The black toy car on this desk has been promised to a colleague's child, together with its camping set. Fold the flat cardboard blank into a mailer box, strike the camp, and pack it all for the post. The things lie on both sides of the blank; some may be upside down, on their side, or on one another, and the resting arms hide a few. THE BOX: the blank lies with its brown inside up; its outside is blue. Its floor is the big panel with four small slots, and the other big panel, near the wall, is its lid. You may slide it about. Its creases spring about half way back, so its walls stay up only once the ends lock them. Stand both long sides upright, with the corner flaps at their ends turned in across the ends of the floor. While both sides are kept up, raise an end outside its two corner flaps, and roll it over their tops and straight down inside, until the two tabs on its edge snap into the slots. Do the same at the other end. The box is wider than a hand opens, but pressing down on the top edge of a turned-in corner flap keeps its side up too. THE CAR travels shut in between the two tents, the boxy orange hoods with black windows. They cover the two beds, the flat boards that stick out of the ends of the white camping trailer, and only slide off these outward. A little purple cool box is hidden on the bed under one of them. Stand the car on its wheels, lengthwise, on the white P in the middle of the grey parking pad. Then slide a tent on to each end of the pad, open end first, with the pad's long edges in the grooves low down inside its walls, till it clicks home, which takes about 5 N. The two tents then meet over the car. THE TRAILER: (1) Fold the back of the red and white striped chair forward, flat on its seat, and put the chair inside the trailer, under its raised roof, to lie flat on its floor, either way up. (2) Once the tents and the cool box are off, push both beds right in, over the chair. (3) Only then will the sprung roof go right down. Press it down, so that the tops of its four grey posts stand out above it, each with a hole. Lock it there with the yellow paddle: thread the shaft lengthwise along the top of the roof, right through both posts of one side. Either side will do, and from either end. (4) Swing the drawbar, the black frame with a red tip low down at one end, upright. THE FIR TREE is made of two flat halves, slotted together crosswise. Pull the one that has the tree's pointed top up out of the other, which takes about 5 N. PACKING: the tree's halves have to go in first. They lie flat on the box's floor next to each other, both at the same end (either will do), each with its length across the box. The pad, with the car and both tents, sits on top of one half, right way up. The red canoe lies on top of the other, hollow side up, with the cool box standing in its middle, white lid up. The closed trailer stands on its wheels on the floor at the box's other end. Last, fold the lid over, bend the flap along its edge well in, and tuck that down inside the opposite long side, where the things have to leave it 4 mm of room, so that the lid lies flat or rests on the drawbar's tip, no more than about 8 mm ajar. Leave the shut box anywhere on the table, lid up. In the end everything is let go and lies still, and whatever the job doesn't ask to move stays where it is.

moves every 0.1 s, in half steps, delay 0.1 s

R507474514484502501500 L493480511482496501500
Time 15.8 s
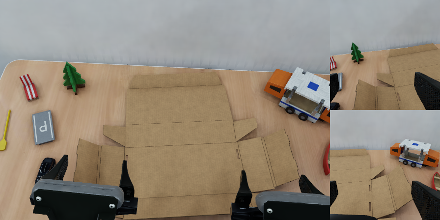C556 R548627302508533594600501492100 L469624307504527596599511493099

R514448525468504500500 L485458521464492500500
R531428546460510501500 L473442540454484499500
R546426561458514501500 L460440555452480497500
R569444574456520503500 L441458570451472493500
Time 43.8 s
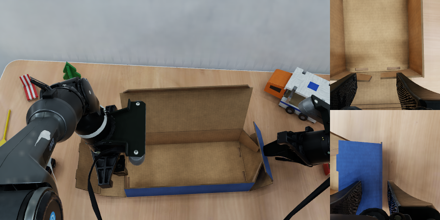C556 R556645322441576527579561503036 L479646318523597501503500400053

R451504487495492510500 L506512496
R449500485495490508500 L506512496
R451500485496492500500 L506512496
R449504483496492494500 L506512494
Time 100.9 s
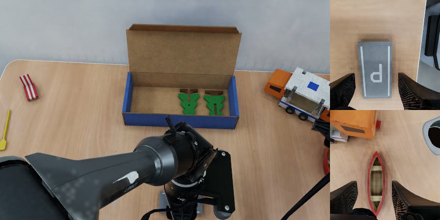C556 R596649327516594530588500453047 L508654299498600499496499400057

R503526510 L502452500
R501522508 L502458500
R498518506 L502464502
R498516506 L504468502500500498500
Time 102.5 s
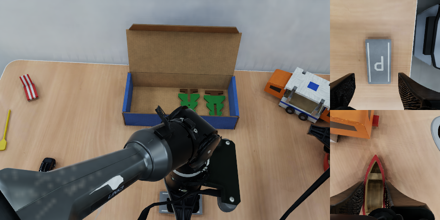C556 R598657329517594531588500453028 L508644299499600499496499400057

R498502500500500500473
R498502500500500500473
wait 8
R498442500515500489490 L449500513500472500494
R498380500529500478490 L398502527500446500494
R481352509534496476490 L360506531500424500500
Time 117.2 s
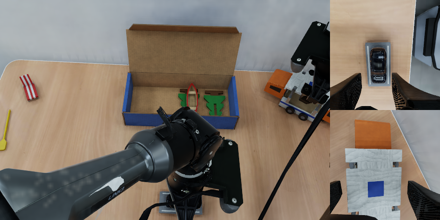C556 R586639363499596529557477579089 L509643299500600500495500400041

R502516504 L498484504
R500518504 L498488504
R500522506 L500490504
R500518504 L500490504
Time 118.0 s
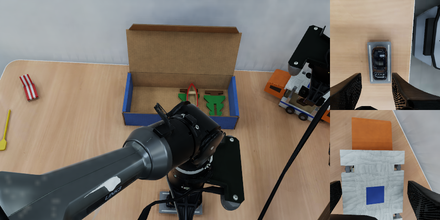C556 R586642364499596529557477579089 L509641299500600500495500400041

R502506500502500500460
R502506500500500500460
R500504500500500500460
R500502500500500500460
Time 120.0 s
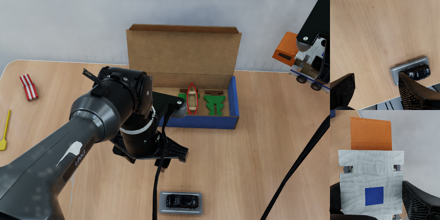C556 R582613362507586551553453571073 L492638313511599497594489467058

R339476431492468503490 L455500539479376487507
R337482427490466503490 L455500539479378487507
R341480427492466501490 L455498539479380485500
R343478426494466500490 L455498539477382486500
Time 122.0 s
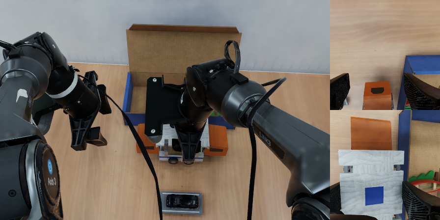C556 R507638331483596521504479598073 L468636332530595505501494600071

R500488506
R500494502
hold
hold
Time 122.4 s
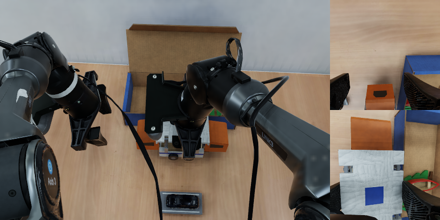C556 R507636332483596524504477597073 L468636332530595505501494600071

hold
R498510498
R498518498
R498524498
R500528498
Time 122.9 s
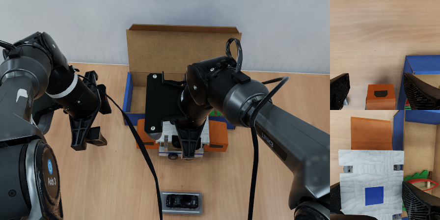C556 R507636332483596524505476597073 L468636332530595505501494600071

R500530496
R500532496
R498532496
R500530496
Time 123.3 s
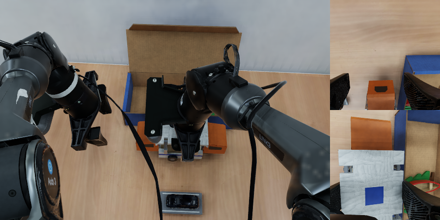C556 R507639332483595525505476597073 L468636332530595505501494600071

R500522496
R500518496
R500514496498498500514
R500514496498498500514
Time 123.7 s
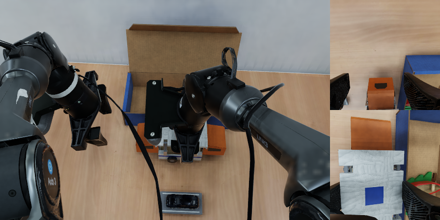C556 R507641332483595525505476597073 L468636332530595505501494600071

R502514496498498500511
R502516494
R501516492
R501514492
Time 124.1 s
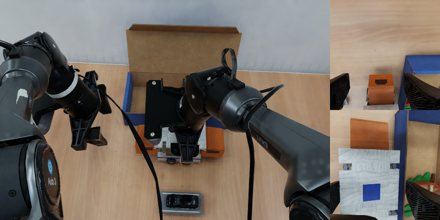C556 R507641333483595526504474597085 L468636332530595505501494600071

R500510494
R500506496
hold
hold
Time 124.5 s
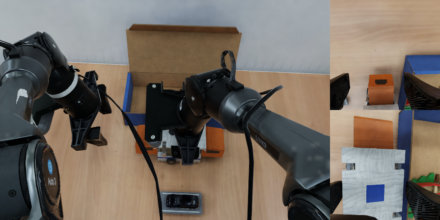C556 R507642332483595524504476597085 L468636332530595505501494600071

hold
R506464494498502500500 L536506504498504498500
R513426487 L573510505496506498500
R517420487496514502500 L597514506494508496500
R519432489494524504500 L601514507494506496500
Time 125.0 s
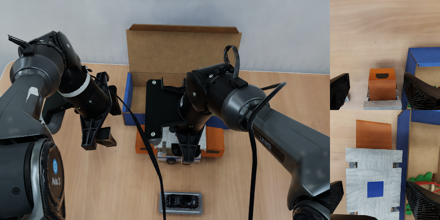C556 R507639331482595524503476597085 L473637332530595502504496600071

R524458494485556513500 L565510510
R530474496477582520500 L531504510
R536486500470610526493 L507500510
R536494502466628530493 L501500508
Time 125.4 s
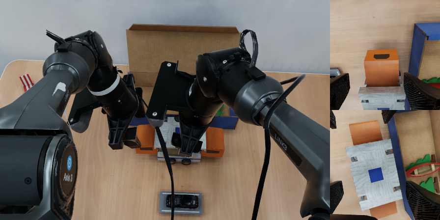C556 R510632330483596521527484595085 L486639332531595497508501600071

R534500502466628528500 L500500506
R532506502466624526500 L500500506
R530506502466618524500 L500500506
R530506502466616524500 L498500502
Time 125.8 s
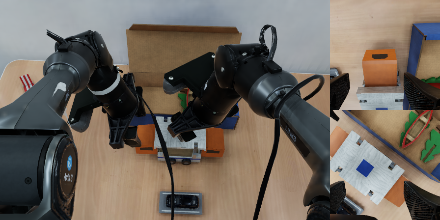C556 R516633330482597516587508548079 L486638332531595498507500600071

R530506500465616522500
R530506500465616520500
R532508500463616521493
R532508498463614521493
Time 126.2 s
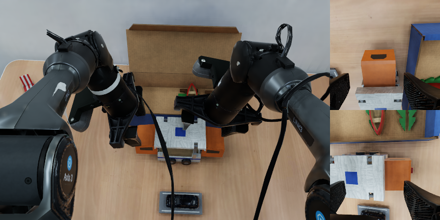C556 R520634331480597512597521491079 L486639333531595499507499600071

R530508498461614519500
R530508496459614519500
R530510496459614517500
R530508496459614517500
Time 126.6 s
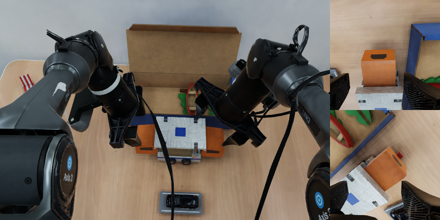C556 R525637331476597507563521425072 L486639333531595499507499600071

R528506496457614517500
R528508496455614517500
R518504495469578512500
R510498495482540505500
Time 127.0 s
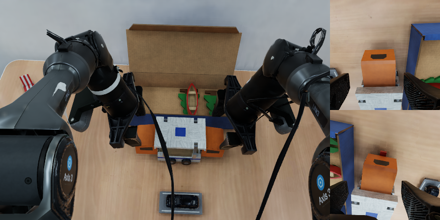C556 R530639331471596503505505400072 L486639333531595499507499600071

R502494496492514503500
R502494496494504500500
R502494496
R502494496
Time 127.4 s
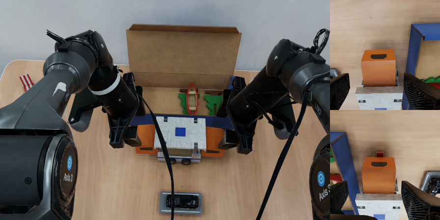C556 R530639331470595503494501400072 L486639333531595499507499600071

R502496496
R502498496
R504500498
hold
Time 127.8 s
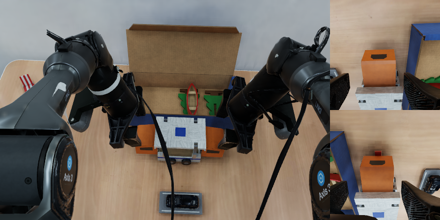C556 R530639331469595501493499400072 L486639333531595498507499600071

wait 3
R496518500 L506518502
R492534499 L510532501
R490542499502498500500 L512540503
R490544501 L514540501500500500500
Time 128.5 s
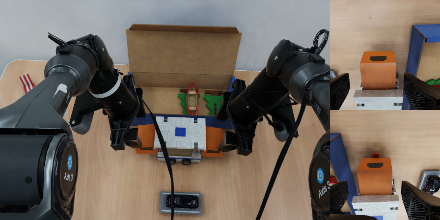C556 R530641330469595500493497400072 L486641333531595499505499600071

R488536503 L514534501
R488530503 L512530501
R490524503 L512526501
R490522501 L510522499
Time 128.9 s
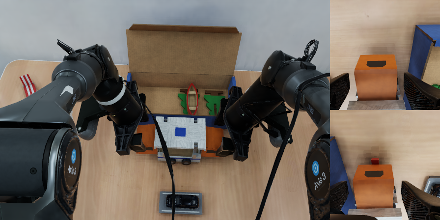C556 R530646330470595500493498400072 L488646333531595500504498600071

R490522501 L510522499
R488522501 L510522499
R490520501 L510522497
R490514501 L508516497
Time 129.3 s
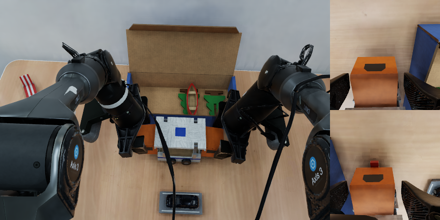C556 R529649330470595500493498400072 L489648333531595500504498600071

R492510501 L506510498
R492506501 L504508498
R494506498 L504508498
R494506498502498500460 L504508498498502500460
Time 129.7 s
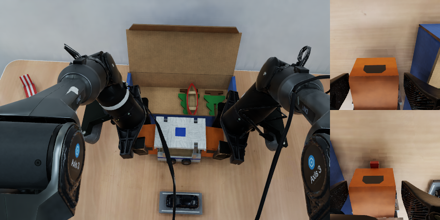C556 R529649330470595500493498400072 L489649333531595500505498600071

R494506498502498500460 L504506498498502500460
R494504500502498502460 L502502500498500500460
R496504500502498502460 L502502500500500500460
R498502500502498500460 L502502500500500500460
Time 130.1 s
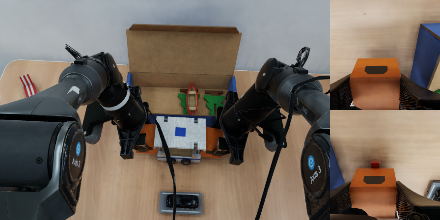C556 R529650330470595500493498400053 L489650333531595500505498600052

R498504500502498500460 L502502500500500500460
R498504500
hold
R498504500
R498504500
R498504500
R498504500
R498504500
R498504500
R500500500 L500498498
R502496500 L496496498
R508496499 L490496499
R514496499 L484496499
R512496499 L484496499
R518496499 L480496501
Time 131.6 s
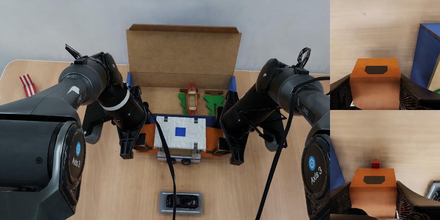C556 R529650330469595501495499400053 L489650333532595500505498600052

R522498499 L476496500
R520498499 L478498499
R518498499 L484498499
R516496501 L488498499
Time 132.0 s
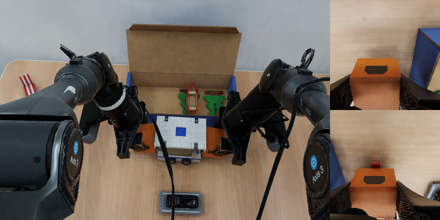C556 R529650330468595501494500400053 L488650333532595500505498600052

R516496501 L488498499
R516496501 L488498499
R516496501 L488498499
R512496501 L490498499
R508498499 L494498496
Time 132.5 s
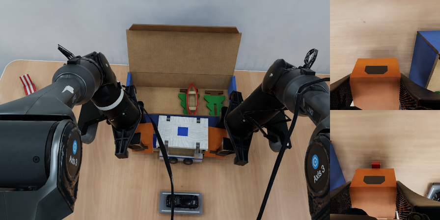C556 R531650330468595502494499400053 L487650334532595501505498600052

R504498500 L498498496
hold
hold
hold
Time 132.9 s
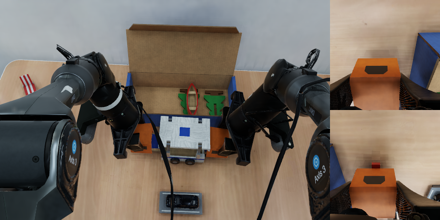C556 R532650330469595502494500400053 L486650333532595500505498600052

hold
hold
hold
hold
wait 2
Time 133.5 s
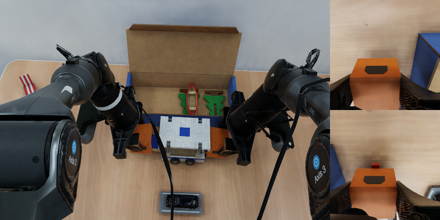C556 R532650330469595502494500400053 L486650333531595500505498600052

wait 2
L500502502
L500504504
R504498500 L500504504
R512498499 L500502504
R514500499 L500502504
R518500501 L500502502
R518500501 L500502502
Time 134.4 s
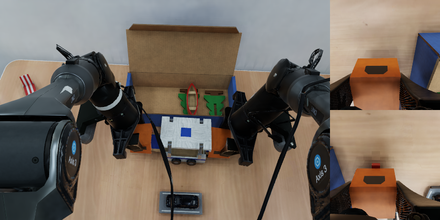C556 R533650330469595501494499400053 L486649333531595500505498600052

R518500501
R514500501
R508500501
R506500502
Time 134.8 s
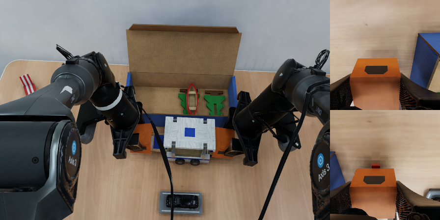C556 R535649330469595501494500400053 L486649333531595500505498600052

R504502502
R504502502
R504502500
hold
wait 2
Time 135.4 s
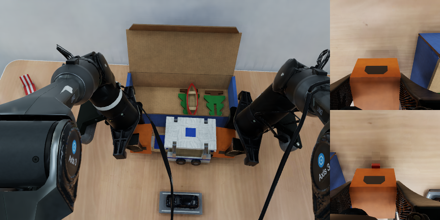C556 R535649330469595502494500400053 L486650333531595500505498600052

hold
R500504500 L500502502
R500506500
R500506500
R500506502
R500506502
R500506502
R500504500
R500504500
R500504500
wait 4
R506502498
R512502497
R520502497
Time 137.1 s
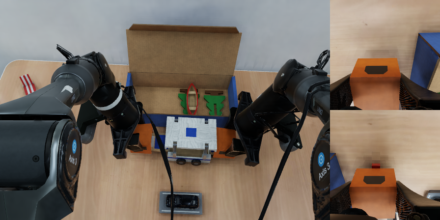C556 R535650330469595501495500400053 L486650333532595500505498600052

R528502496498502500490
R538502495
R544502497
R544502497
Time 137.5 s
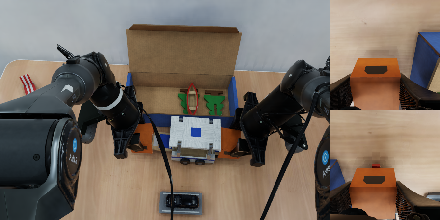C556 R539650330468595502493500400053 L486650333532595500505499600052

R538500497
R532500498
R522500499
R520500497
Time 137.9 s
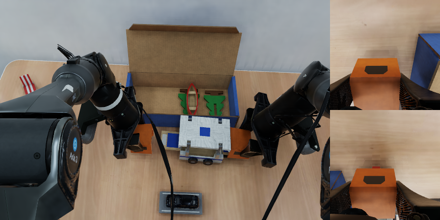C556 R544650329468595503493500400053 L486650333532595499505499600052

R522500497
R526500496
R526500496
R522500499
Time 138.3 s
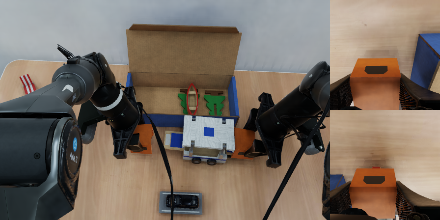C556 R546650329468595503493500400053 L486650333532595499505499600052

R516500499
R512500497
R510500497
R510500497
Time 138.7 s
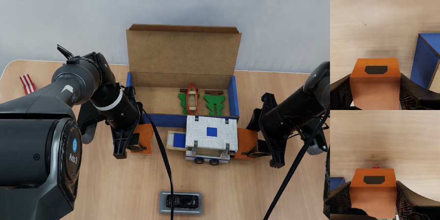C556 R548650329468595502493500400053 L486650333532595500505499600052

R508500497
R504500500
hold
hold
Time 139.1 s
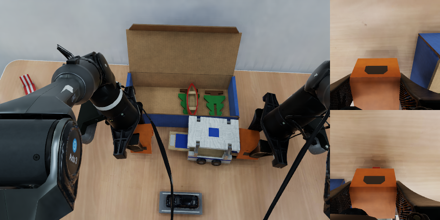C556 R549650329469595502494500400053 L486650333532595500505499600052

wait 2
R500498500 L503494454
L504488412498498500490
L505492367
L508500347
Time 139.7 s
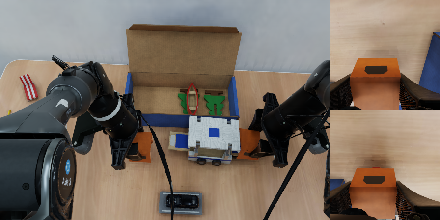C556 R549650329469595502494500400053 L486649327531595501505498600052

L507518365498498500490
L509534389
L508526439
L507512478
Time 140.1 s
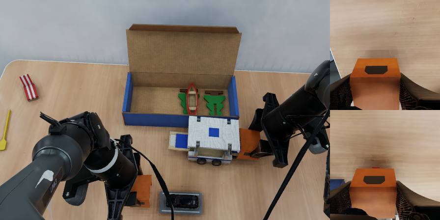C556 R549650329469595501494500400053 L486651302530595498505500600052

L508500501
L508498505
L508498503
L508498501
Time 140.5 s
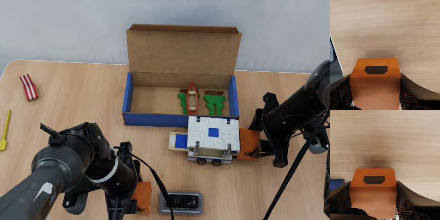C556 R549650329469595501494500400053 L486652300530595500504499600052

L506498502
hold
hold
hold
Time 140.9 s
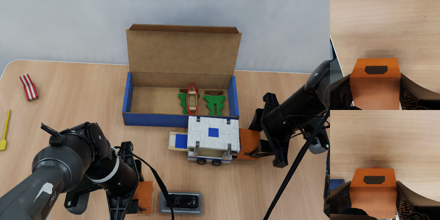C556 R549650329469595501494500400053 L487652300531595500504499600052

hold
R500498500500504500490 L500506502
L500512502
R500498498500508500490 L500518500
R500498498500508500490 L498520496
L499518492
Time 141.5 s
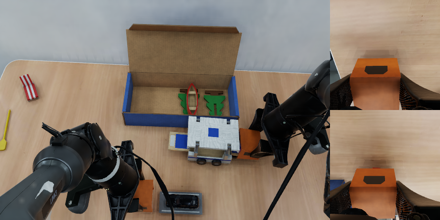C556 R549650329469595502493499400053 L487653301531595501503497600052

L499516492
L499514492496500500519
L499510492496500500519
L499508492496500500515
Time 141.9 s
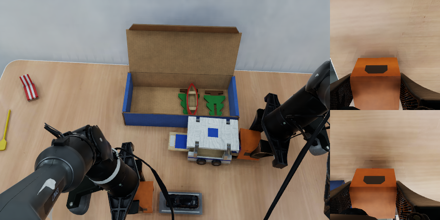C556 R549650329469595502491499400053 L487654301531595501503497600061

L499508492
L499508492
L500506494
L500504496
